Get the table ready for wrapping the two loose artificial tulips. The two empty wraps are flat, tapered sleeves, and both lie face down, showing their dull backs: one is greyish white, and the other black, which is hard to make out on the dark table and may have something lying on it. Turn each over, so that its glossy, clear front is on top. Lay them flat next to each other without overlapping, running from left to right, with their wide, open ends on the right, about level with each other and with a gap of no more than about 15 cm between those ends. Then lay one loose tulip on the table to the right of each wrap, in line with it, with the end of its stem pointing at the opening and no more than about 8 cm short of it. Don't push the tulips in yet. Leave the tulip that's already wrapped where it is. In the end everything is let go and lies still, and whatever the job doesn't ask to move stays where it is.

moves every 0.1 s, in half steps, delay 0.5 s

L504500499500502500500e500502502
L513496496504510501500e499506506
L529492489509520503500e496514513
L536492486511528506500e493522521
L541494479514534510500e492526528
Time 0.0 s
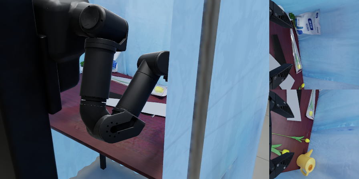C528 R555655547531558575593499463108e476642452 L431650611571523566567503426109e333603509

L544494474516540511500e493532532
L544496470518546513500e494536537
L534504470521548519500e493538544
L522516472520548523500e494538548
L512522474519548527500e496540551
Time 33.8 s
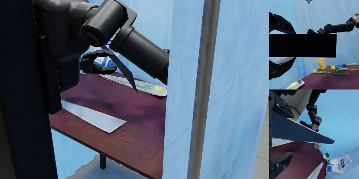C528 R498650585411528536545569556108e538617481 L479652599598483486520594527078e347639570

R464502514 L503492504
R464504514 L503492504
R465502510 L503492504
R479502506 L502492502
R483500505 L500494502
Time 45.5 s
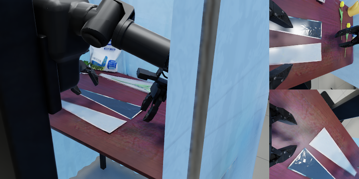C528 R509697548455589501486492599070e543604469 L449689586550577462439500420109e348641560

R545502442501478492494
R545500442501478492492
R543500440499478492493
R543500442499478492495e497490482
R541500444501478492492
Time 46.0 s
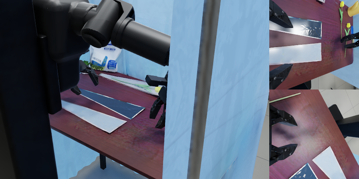C528 R519696535461592493466493594061e544599466 L449689586550577462439500420109e348641560

R545502440501478492493
R543500442501478492495
R536506449499482492493
R527512457499484494494
R520514464499488496500
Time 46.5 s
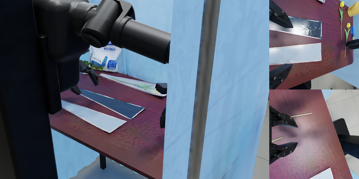C528 R530696521470595486447496585051e544595462 L449689586550577462439500420109e348641560

R516510473500490498500
R509514482
R504518489
R499520492
R497516492500498500500
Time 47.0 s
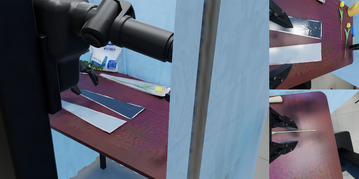C528 R540698508480596482432500574041e544592460 L449689586550577462439500420109e348641560

R497514492
R495514495
R495516495
R497516492498498500500
R497510492
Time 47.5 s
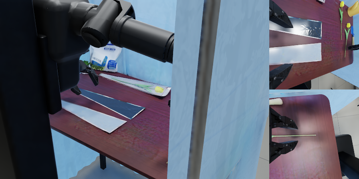C528 R542701505481597482431500572041e544593460 L449689586550577462439500420109e348641560

R495504495
R495502495
R495502495
R495502495
R497502496
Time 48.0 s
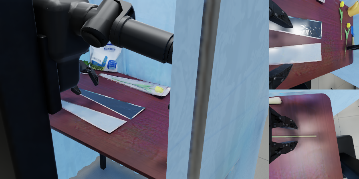C528 R542704505482597482430501571041e544594460 L449689586550577462439500420109e348641560

hold
hold
hold
hold
hold
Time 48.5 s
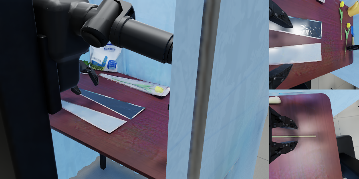C528 R542705504482596481430501571041e544594460 L449689586550577462439500420109e348641560

hold
hold
hold
R500506500
R498510498
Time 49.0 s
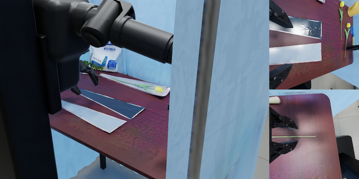C528 R542705504482596481430501571041e544594460 L449689586550577462439500420109e348641560

R498508498
R500508500
R500510500
R498512498
R500510498
R500508500500500500460
R500504500502500500460
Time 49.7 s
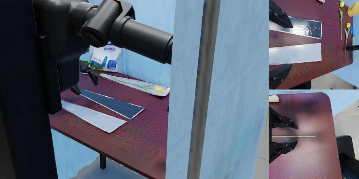C528 R541706504482596481429501571041e544595460 L449689586550577462439500420109e348641560

R500502500502500500469
R502500498500500500489
hold
hold
hold
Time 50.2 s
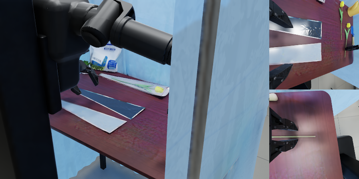C528 R541709504481596481429500571011e543596461 L449689586550577462439500420109e348641560

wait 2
R500488502
R500476502
R502454502
R502436502
R503438516500508498497
R500446526500514498497
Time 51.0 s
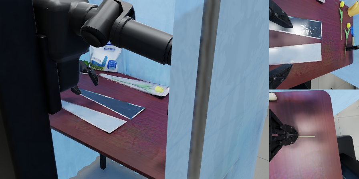C528 R541708503481596481429500571004e543595460 L449689586550577462439500420109e348641560

R495468543502524500497
R495482558502532500497
R491492564500534500497
R487496569500536500497
R485496569502538500497
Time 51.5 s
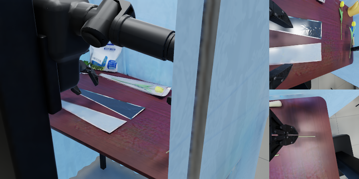C528 R540695506480596482433501575004e544590458 L449689586550577462439500420109e348641560

R487496567502538500497
R485496565500536502497
R485496565500536502497
R475496555500536500497
R465496542500536500497
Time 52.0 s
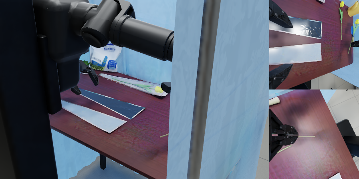C528 R539693520477597489458501591004e544591458 L449689586550577462439500420109e348641560

R446498519500536502497
R437500500500538502497
R429502488500538502497
R422502483498536502497
R422502481498536502497
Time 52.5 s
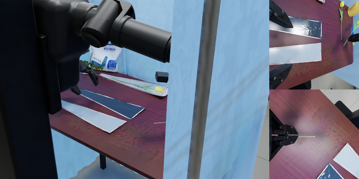C528 R534693537475597498495500600004e544592459 L449689586550577462439500420109e348641560

R420502483498536502497
R422502481498536502497
R420502483498536502497
R429518486498528502497
R439534490498522502497
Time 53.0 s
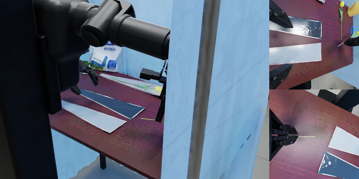C528 R519693538476597509531499595004e543590455 L449689586550577462439500420109e348641560

R460554491499514504497e482558501
R474564492499506504497e479554497
R490558489
R493542495
R495522497500500500537
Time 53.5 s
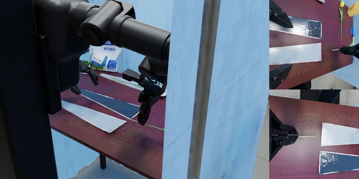C528 R504696535480597515558499581004e541595455 L449689586550577462439500420109e348641560

R495510497500500500537
R496504499500500500530
R498502498500500502512
R497496496
R501490496
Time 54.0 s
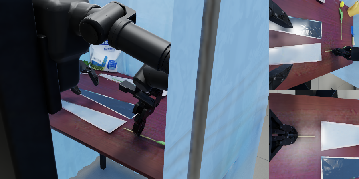C528 R501708534480597516560500580009e538603456 L449689586550577462439500420109e348641560

R500472500
R500456502
R501440504
R501432504
R501456504
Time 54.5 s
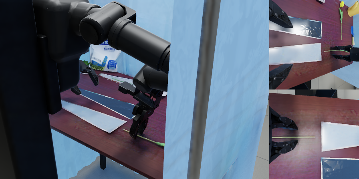C528 R501707534479596516560500580039e538602455 L449689586550577462439500420109e348641560

R503484506
hold
hold
R507498503496494499500
R511498504493490497500
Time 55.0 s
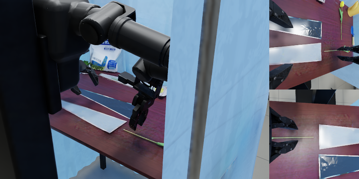C528 R500696534479596516560500580039e540598454 L449689586550577462439500420109e348641560

R520500513491482493500
R529502513486474490500
R536502518484470490500
R536502520484468490500
R542502521484466489500
R540502520484466489500
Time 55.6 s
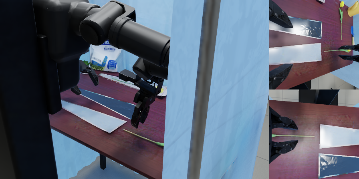C528 R503695534481598509554503584039e541599457 L449689586550577462439500420109e348641560

R542502521484468489500
R542500521482468489500
R542500521484468489500
R542500521484466489500
R542502519482466489500
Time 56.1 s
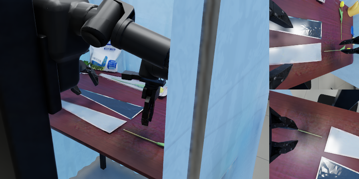C528 R513695538490599489528513595039e543604468 L449689586550577462439500420109e348641560

R542500521484468489500
R539500518489468494500
R539500516492468501500
R540502509498468511500e514468512
R540502509503468516500e515462504
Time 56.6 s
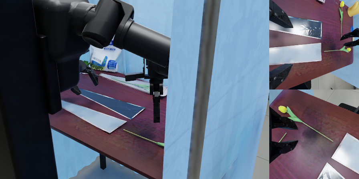C528 R523696542506596473501528596039e545605479 L449689586550577462439500420109e348641560

R547498504503470518500
R543500505503472520500
R545500503505472519500
R543500505505470519500
R543500505506470521500
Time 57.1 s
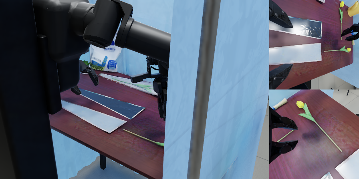C528 R532696545510595471470531590039e546603485 L449689586550577462439500420109e348641560

R540500508506470521500
R541500505504470522500
R540500508504470522500
R536510506503474518500
R529518503502478514500
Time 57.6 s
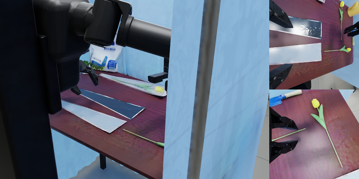C528 R541696546500597476443520580039e548598487 L449689586550577462439500420109e348641560

R515512504502488510500
R505512505
R503518504502498502500
R498520500
R496514501
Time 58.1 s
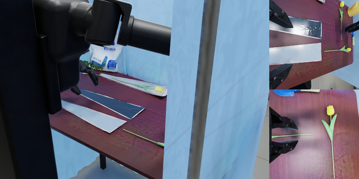C528 R550698546488597478422504562039e547599499 L449689586550577462439500420109e348641560

R498512498
R498512498500498502500e498492514
R498514498e499490516
R504512497
R502506498
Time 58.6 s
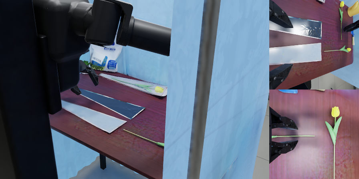C528 R552702546486597479419501559039e545601505 L449689586550577462439500420109e348641560

hold
hold
hold
R500506498
R499512496
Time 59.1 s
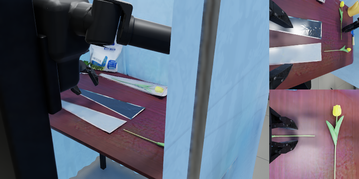C528 R551705546485597479419500558039e545600507 L449689586550577462439500420109e348641560

R497510496
R497508496
R499510496500502502500
R499514496
R499512496e501494506
R498508498500502500461e501490506
R501504496498500498461
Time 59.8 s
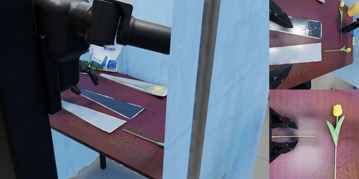C528 R551706546485597479419500558039e545601507 L449689586550577462439500420109e348641560

R499502496498500500471
R500500500500500500491
hold
hold
hold
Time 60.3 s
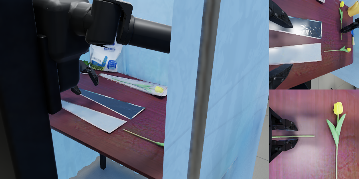C528 R551709545484597479420500560009e544600508 L449689586550577462439500420109e348641560

hold
R500488498
R500478498
R498458502
R495444505
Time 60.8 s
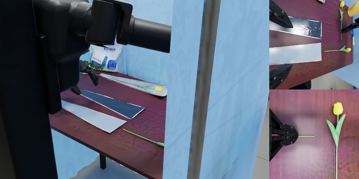C528 R551709545484597479420500560004e545600508 L449689586550577462439500420109e348641560

R478450512500510500497
R458462515500520500497
R442482516500524500497
R434494517500526500497
R440500514500522502497
R441500512500526502497
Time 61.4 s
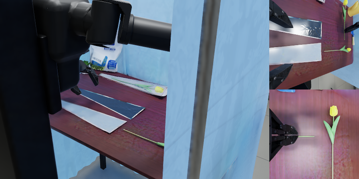C528 R550701546484596479421500561004e547597504 L449689586550577462439500420109e348641560

R440498518498532500497
R450498516500534500497
R468498514500536502497
R483498507500536502497
R487500508500536500497
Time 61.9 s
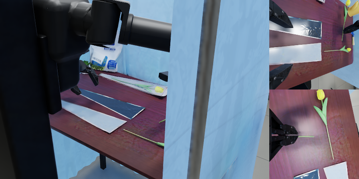C528 R536697551480597484437500578004e549595494 L449689586550577462439500420109e348641560

R489500508500536500497
R489498508502536502497
R489498510502536502497
R489498508500536500497
R489498510500536500497
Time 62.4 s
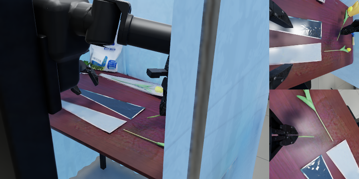C528 R528697555476597490465501594004e549595486 L449689586550577462439500420109e348641560

R489498510500538500497e494510477
R491498510500536500497e494512479
R487498508502536502497
R489500508502536502497
R491500508500536500497
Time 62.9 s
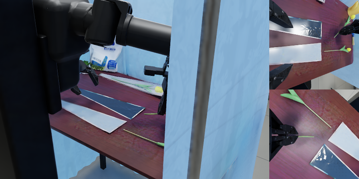C528 R526697558474597499499501600004e549595480 L449689586550577462439500420109e348641560

R491498510500536500497
R488496512502536500497
R488510512502532502497
R488522510500526502497
R493538505500516500497
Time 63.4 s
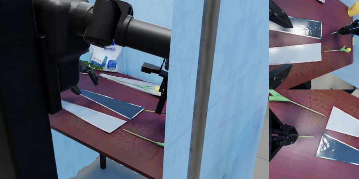C528 R524697560476597508533500595004e548596476 L449689586550577462439500420109e348641560

R497550505500508500497
R498546500
R496538499
R498522498500500500536e492518499
R500512498500500500536e493512497
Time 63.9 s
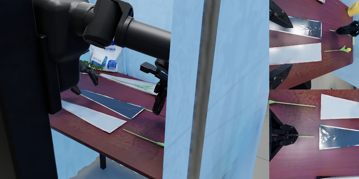C528 R522701563479597515559500581004e547600477 L449689586550577462439500420109e348641560

R498502500500502502530
R498500502500500500512
R501490504
R501484504
R500460502
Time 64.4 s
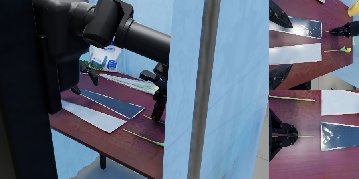C528 R522708562479597515560500580018e545604479 L449689586550577462439500420109e348641560

R502438502
R503418506502500500526
R503408508502500500526
R505404507502500500540
R505402507504500499540
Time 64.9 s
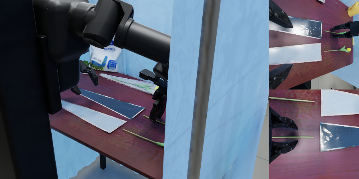C528 R522705562479597514560501580039e546603478 L449689586550577462439500420109e348641560

R505440505504500497540
R505478505502500498526e499502496
R500498502500500500513e498508498
hold
hold
